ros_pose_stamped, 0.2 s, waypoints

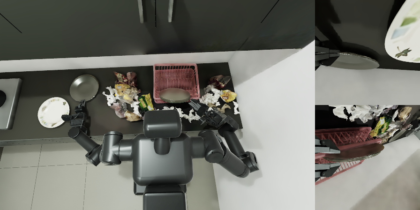R 332 -239 152, 71 69 -15, 48 -31 82, 22. L 402 612 33, 91 9 -40, 40 5 92, 2. Camera -28 18 1238, 30 -1 -95, -3 -100 0
right_pose: {position: {x: 0.3321, y: -0.2392, z: 0.1515}, orientation: {x: 0.484, y: 0.583, z: 0.649, w: 0.069}}
right_gripper: {position: 0.0223}
left_pose: {position: {x: 0.4024, y: 0.6124, z: 0.0326}, orientation: {x: 0.557, y: 0.624, z: 0.405, w: 0.370}}
left_gripper: {position: 0.0019}

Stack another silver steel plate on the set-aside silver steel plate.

right_pose: {position: {x: 0.3321, y: -0.2389, z: 0.1516}, orientation: {x: 0.484, y: 0.583, z: 0.649, w: 0.069}}
right_gripper: {position: 0.0218}
left_pose: {position: {x: 0.4023, y: 0.6123, z: 0.0309}, orientation: {x: 0.560, y: 0.624, z: 0.404, w: 0.366}}
left_gripper: {position: 0.0150}
